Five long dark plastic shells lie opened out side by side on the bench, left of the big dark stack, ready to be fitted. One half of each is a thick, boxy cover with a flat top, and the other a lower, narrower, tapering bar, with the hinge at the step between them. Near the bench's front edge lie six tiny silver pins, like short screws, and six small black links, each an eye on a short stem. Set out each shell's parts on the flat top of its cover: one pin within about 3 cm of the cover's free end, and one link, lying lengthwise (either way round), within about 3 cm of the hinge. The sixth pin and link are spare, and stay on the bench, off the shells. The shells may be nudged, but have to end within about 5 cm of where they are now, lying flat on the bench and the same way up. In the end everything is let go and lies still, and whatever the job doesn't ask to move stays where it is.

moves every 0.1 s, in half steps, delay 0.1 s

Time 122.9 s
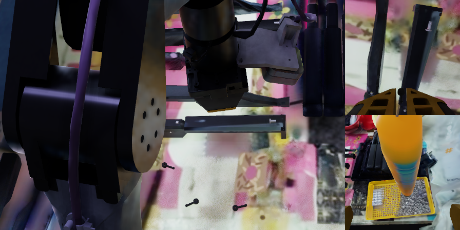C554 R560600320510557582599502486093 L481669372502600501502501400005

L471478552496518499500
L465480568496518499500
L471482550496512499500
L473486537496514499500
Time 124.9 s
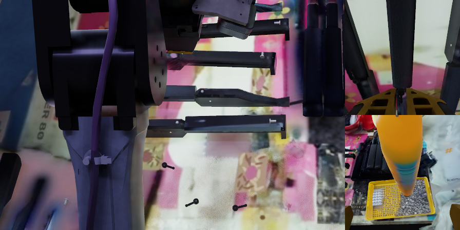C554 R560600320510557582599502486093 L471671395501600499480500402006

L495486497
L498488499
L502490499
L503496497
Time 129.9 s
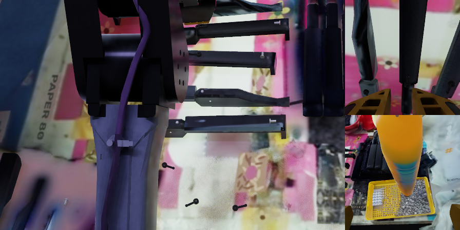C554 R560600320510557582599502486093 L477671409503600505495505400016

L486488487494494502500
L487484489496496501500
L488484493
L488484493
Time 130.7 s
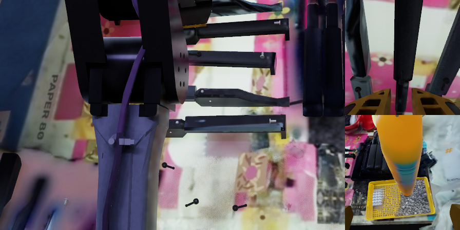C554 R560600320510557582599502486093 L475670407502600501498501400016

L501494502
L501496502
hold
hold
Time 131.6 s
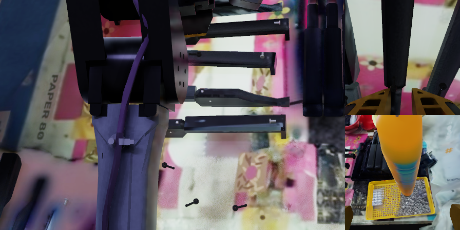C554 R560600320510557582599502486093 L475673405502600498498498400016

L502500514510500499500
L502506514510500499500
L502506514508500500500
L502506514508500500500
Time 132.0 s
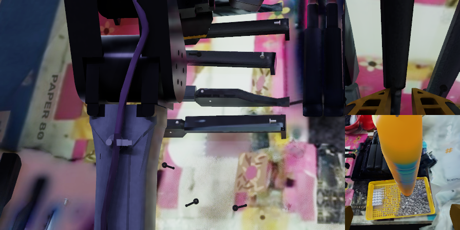C554 R560600320510557582599502486093 L475674405502600499498499400016

L502506514506500498500
L502506514506500498500
L502504514506500500500
L502504514506500498500
L502504514506500498500
L501504512
L501504510
L501504510
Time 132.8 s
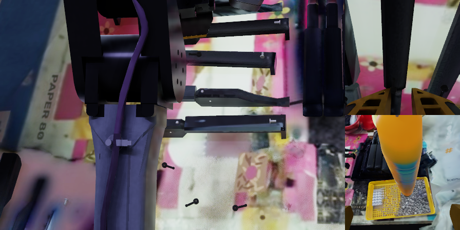C554 R560600320510557582599502486093 L475674405502600500498500400016

L500504508
L502504506
L501506502
L499506498
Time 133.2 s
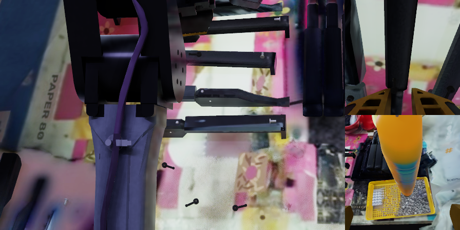C554 R560600320510557582599502486093 L475674406502600502498502400016

L501506496
L500506492
L498506486
L500506485494500502500
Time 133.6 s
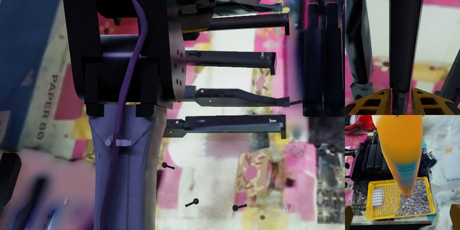C554 R560600320510557582599502486093 L475674408503600505498505400016

L498506486494500502500
L498504486
L499504488494500502500
L499504488494500502500
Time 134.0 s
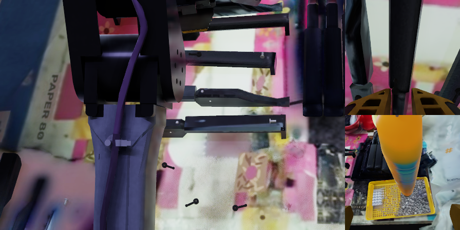C554 R560600320510557582599502486093 L475674408503600505498505400016

L499504488494500502500
L499504488
L499502488
L499500488
L499500490496500501509
L499500490496500501509
L499500490496500501505
L500500494
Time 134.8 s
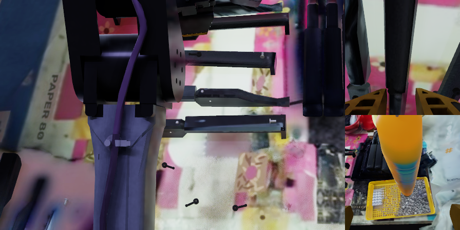C554 R560600320510557582599502486093 L475674408503600504498504400024

L500500494
L498500494
L500500494496500501506
L498500494498500501506
L499500496
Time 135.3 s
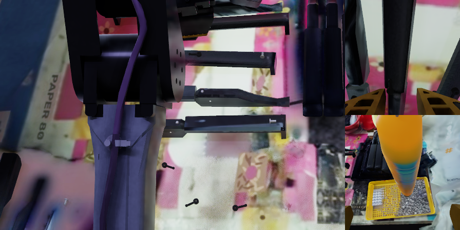C554 R560600320510557582599502486093 L475674407503600503498504400028

hold
hold
hold
hold
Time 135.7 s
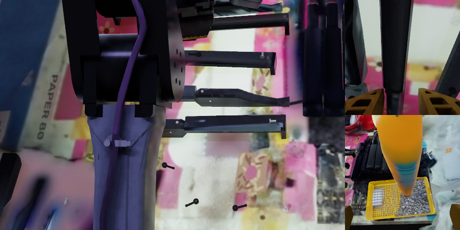C554 R560600320510557582599502486093 L475674407503600503498503400029

hold
hold
hold
hold
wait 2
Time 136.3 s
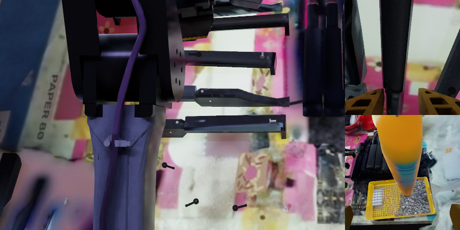C554 R560600320510557582599502486093 L475674407503600503498503400029

L500500506502500499505
L501500512504500501505
L502498514506500500500
L503498518508500500500
L502504516506500500500
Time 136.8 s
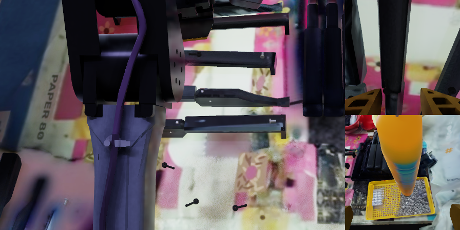C554 R560600320510557582599502486093 L475674407503600503498503400034

L502510516
L502510516
L502512514
L501516510502500499500
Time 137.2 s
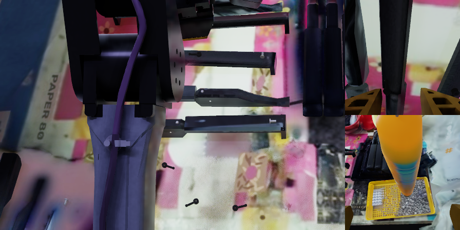C554 R560600320510557582599502486093 L475674408503600504498504400034

L502514506
L501512502
L501512502
L501512502
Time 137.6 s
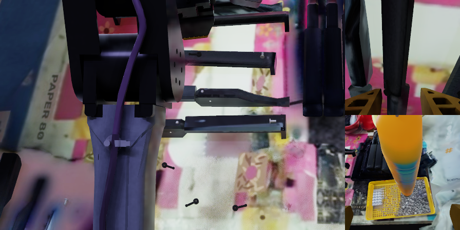C554 R560600320510557582599502486093 L475675408503600506498506400034

L501512502
L501512502
L500512500
L501512496496500501500
L501512496494500502494
L500510494494500500494
L500510492494500500495
L499504488494500500500
L499504488494500500500
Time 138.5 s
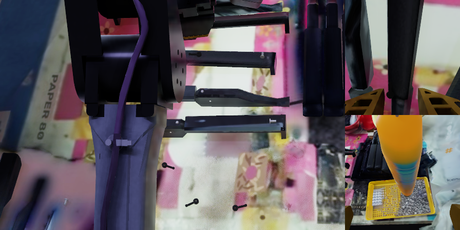C554 R560600320510557582599502486093 L475675409503600505498505400028

L499504488494500500500
L499504488494500500500
L499504488494500500500
L499504488494500500500
L499504490
L499504490
L500504492
L500504494
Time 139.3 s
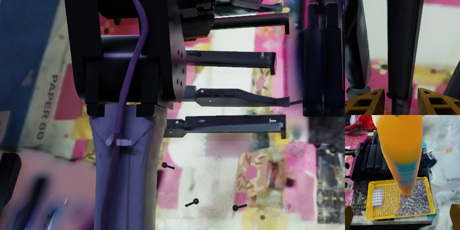C554 R560600320510557582599502486093 L475675408503600504498504400028

L500504494
L500504494
L501504496
L501504496
L501504496
L501504498
L501504498
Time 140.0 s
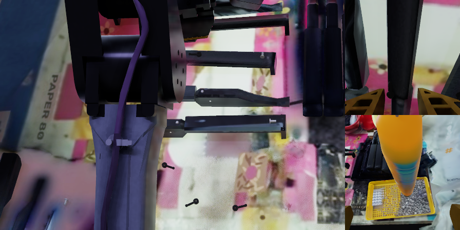C554 R560600320510557582599502486093 L475675408503600503498503400028

L501504498
L501504498
L501504498
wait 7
L500498506
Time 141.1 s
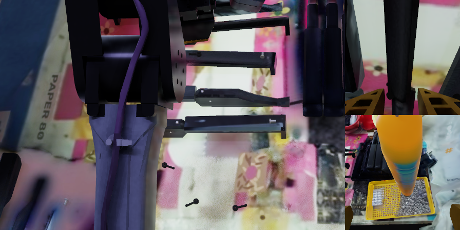C554 R560600320510557582599502486093 L475676407503600502498502400028

L500498506
L500494506
L500492506
L499490504
L499488502
L500488500
L500486500
L499486498501500502500
L498484494
L498484494498500501495
L498484492498500501495
L498484492498500501495
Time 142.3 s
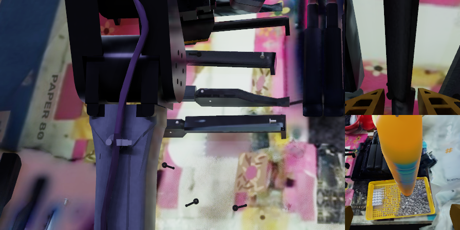C554 R560600320510557582599502486093 L475676406503600501498501400028

L499484496501500502506
L499484496
L499484496
L499484496
L499484498
L498486499
L499486498
L498486499
L498486501
L498486501
L498486501
L498486501
L498486501
L499486502
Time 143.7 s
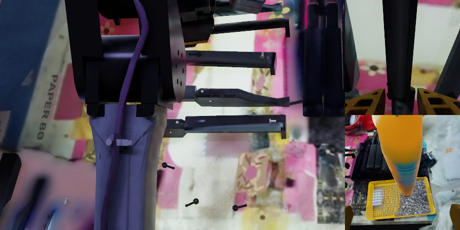C554 R560600320510557582599502486093 L475676405503600500498500400027

L501482502
L501478502
L501478504504502501500
L502478508506504500500
L502478514511508501500
L502478516515512500500
